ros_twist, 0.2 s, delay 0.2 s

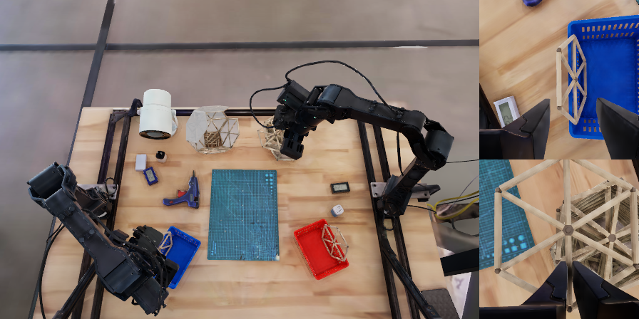R 181 -130 169, 10 33 -94, 95 -30 0, 4. L -158 260 148, 36 0 -93, -47 -86 -18, 33. Camera -305 15 1054, 42 0 -91, -1 -100 0

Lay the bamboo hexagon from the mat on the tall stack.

right_twist: {linear: {x: 0.028, y: -0.015, z: -0.002}, angular: {x: 0.00, y: 0.00, z: 0.00}}
right_gripper: {position: 0.000}
left_twist: {linear: {x: 0.000, y: 0.000, z: 0.000}, angular: {x: 0.00, y: 0.00, z: 0.00}}
left_gripper: {position: 0.035}
